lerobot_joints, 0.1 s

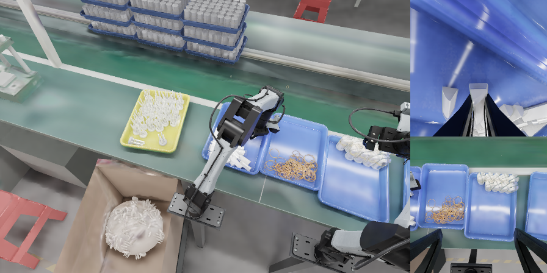R joints -12 78 98 -83 -7 -11, 282 -268 312, 47 3 -88, 3 -100 -2, 98. L joints -20 133 106 -72 -7 40, 389 111 27, -11 17 -98, -87 -50 1, 16. Camera -234 107 923, 52 18 -84, 33 -95 -1
{"right_j1.pos": -12.0, "right_j2.pos": 77.6, "right_j3.pos": 98.0, "right_j4.pos": -83.0, "right_j5.pos": -6.9, "right_j6.pos": -11.3, "right_grip.pos": 100, "left_j1.pos": -20.2, "left_j2.pos": 132.9, "left_j3.pos": 106.1, "left_j4.pos": -72.4, "left_j5.pos": -6.9, "left_j6.pos": 39.5, "left_grip.pos": 16}

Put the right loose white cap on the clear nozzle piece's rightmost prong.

{"right_j1.pos": -12.0, "right_j2.pos": 77.6, "right_j3.pos": 98.0, "right_j4.pos": -83.0, "right_j5.pos": -6.9, "right_j6.pos": -11.3, "right_grip.pos": 100, "left_j1.pos": -18.4, "left_j2.pos": 129.2, "left_j3.pos": 110.1, "left_j4.pos": -78.7, "left_j5.pos": -10.5, "left_j6.pos": 35.5, "left_grip.pos": 12}
